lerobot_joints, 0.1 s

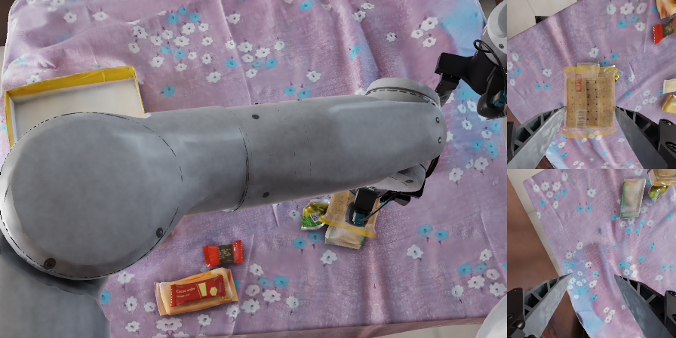R joints 54 -63 -121 -105 6 -32 4, 294 -444 157, 0 0 -100, 71 71 0, 65. L joints -9 -115 26 -75 12 -29 -52, 269 -254 122, 9 -14 -99, 69 72 -4, 69. Camera 100 2 825, 34 -17 -93, -44 -90 0
{"right_j1.pos": 54.3, "right_j2.pos": -63.1, "right_j3.pos": -120.7, "right_j4.pos": -104.7, "right_j5.pos": 6.2, "right_j6.pos": -31.8, "right_j7.pos": 4.4, "right_grip.pos": 79, "left_j1.pos": -8.6, "left_j2.pos": -115.0, "left_j3.pos": 25.6, "left_j4.pos": -75.3, "left_j5.pos": 11.8, "left_j6.pos": -29.1, "left_j7.pos": -51.6, "left_grip.pos": 84}

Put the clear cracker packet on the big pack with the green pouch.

{"right_j1.pos": 54.3, "right_j2.pos": -63.1, "right_j3.pos": -120.7, "right_j4.pos": -104.7, "right_j5.pos": 6.2, "right_j6.pos": -31.8, "right_j7.pos": 4.4, "right_grip.pos": 79, "left_j1.pos": -3.0, "left_j2.pos": -116.0, "left_j3.pos": 25.4, "left_j4.pos": -72.5, "left_j5.pos": 16.0, "left_j6.pos": -30.5, "left_j7.pos": -51.7, "left_grip.pos": 78}
